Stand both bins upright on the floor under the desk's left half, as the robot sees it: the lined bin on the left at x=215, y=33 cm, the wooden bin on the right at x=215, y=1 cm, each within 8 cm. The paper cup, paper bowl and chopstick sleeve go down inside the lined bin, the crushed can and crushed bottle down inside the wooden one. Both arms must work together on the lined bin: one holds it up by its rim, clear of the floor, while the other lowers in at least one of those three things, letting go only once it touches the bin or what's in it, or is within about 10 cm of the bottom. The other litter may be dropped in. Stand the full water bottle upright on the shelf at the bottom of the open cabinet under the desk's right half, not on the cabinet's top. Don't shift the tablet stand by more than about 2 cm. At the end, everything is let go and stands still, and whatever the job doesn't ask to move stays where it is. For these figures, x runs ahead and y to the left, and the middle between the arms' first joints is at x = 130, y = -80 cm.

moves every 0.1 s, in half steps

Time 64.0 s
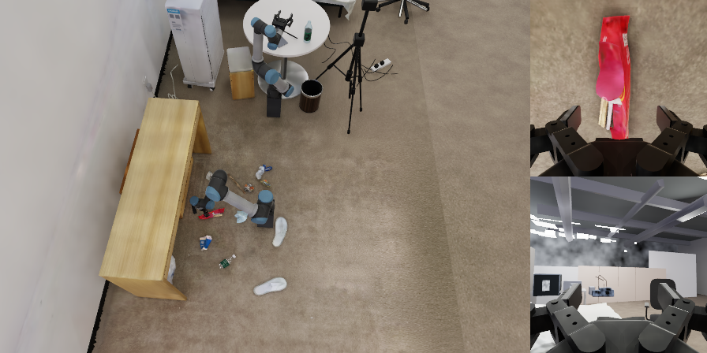C563 R535977846535470588593498462085 L370999554524597508471500596085

L506508499
L506508499
L503506500
L501504498
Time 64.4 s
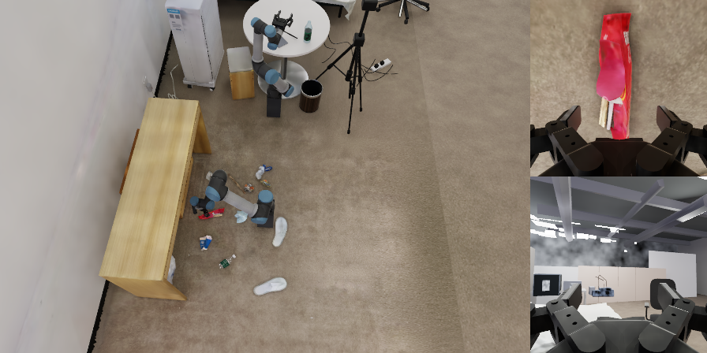C563 R535977846535470588593498462085 L371999554525596508471500596085

hold
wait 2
L503512500
L506524502
L509532502
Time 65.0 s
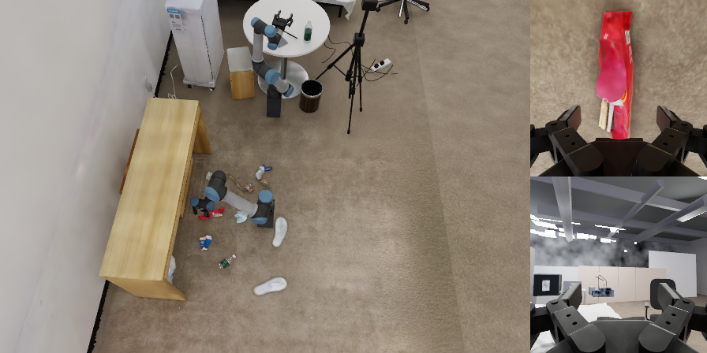C563 R535977846535470588593498462085 L372999554525596508471500596085

L510530503
L510530503
L510530503499502502500
L510528503
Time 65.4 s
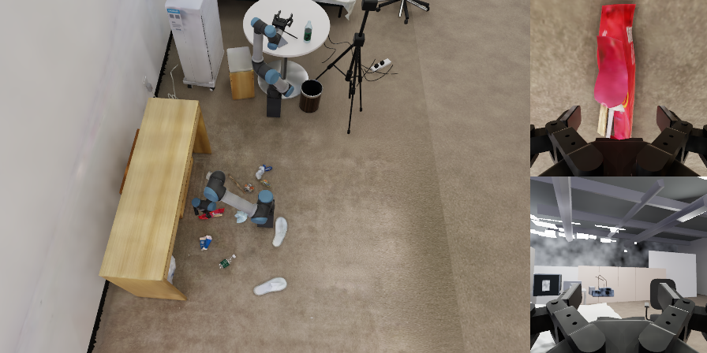C563 R535977846535470588593498462085 L373999554525597507471500596085

L508518503
L508518503
L509518502
L509520502
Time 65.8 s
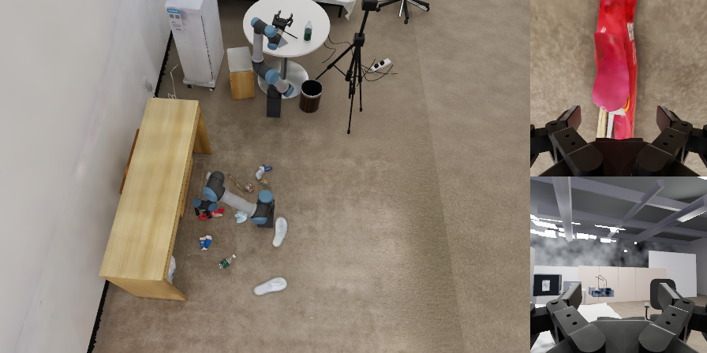C563 R535977846535470588593498462085 L375999555525597507471500596085

L506516502
L506516502
L505514504
L505514504
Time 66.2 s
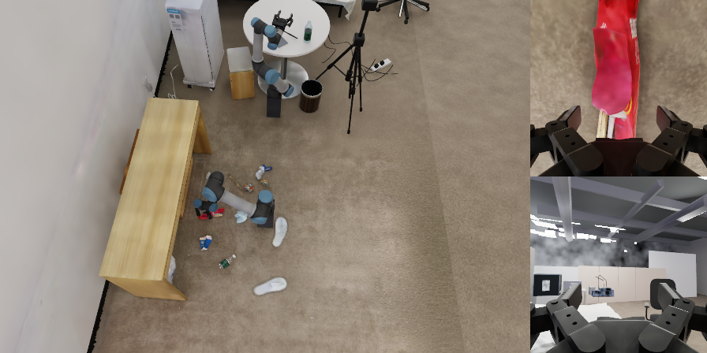C563 R535977846535470588593498462085 L376999555525597507471501596085

L503512502
L503510502
L502508504
L502508504
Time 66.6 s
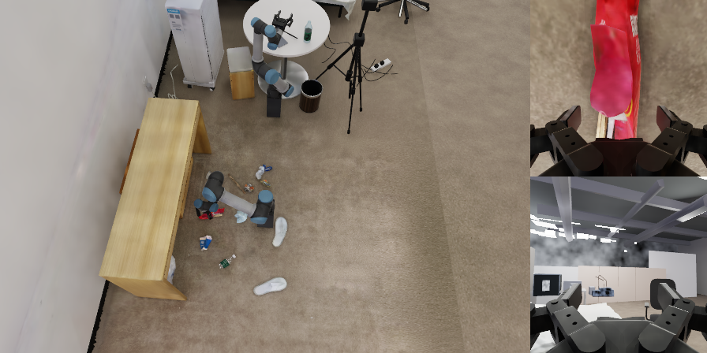C563 R535977846535470588593498462085 L376999555525597507471501596085

L503508502
L500508503
L500506503
L500506503
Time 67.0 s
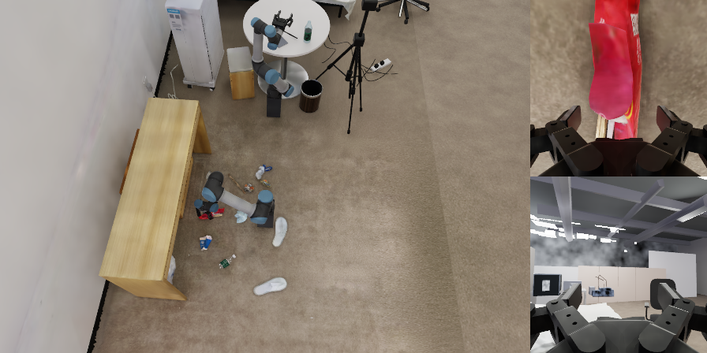C563 R535977846535470588593498462085 L377999555525597507471501596085

L502506501
L503506502
L502506504
L502504504
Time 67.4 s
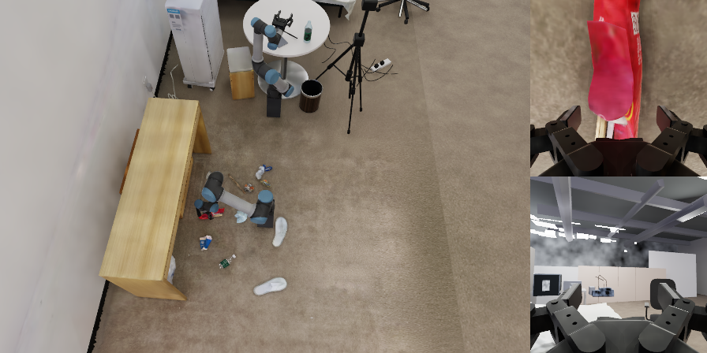C563 R535977846535470588593498462085 L377999555525597507471501596085

L502506501
L502506501
L503506502
L502506501
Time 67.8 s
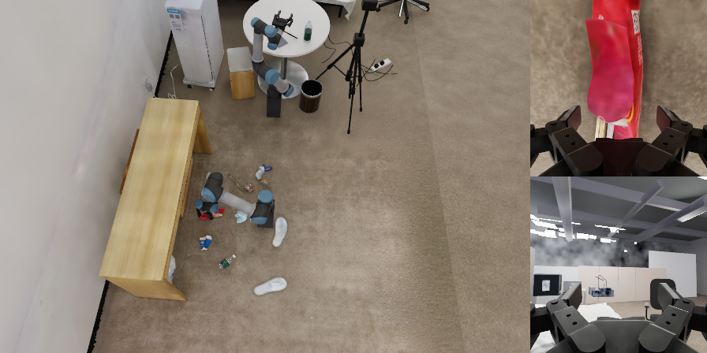C563 R535977846535470588593498462085 L377999555525597507471501596085

L502504501
hold
hold
hold
hold
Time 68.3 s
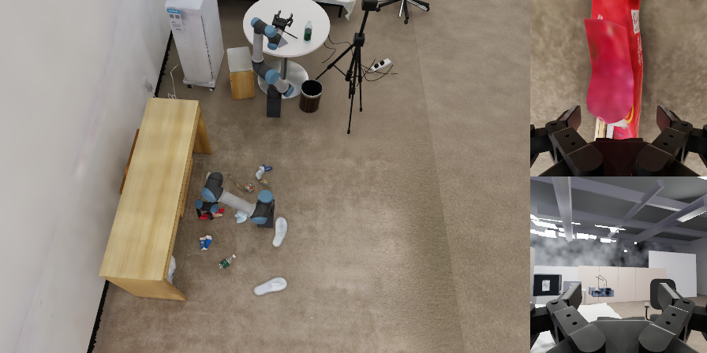C563 R535977846535470588593498462085 L377999555525597507471500596085

L502500501502500501460
L502500501502500501460
L502498501500500500460
L501496498498500499460
